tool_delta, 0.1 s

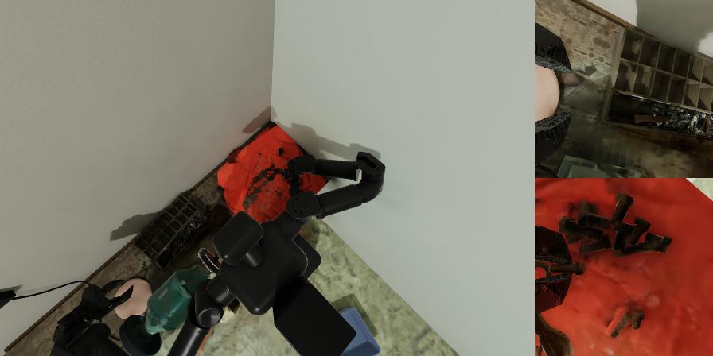R 131 1201 315, -1 100 7, -100 -1 -6, 12. L -630 1054 -220, 18 91 37, 90 0 -44, 49. Camera 1218, 1 97 26, 100 -1 0

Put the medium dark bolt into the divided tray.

R498501474500500500488 L500500500500500500501
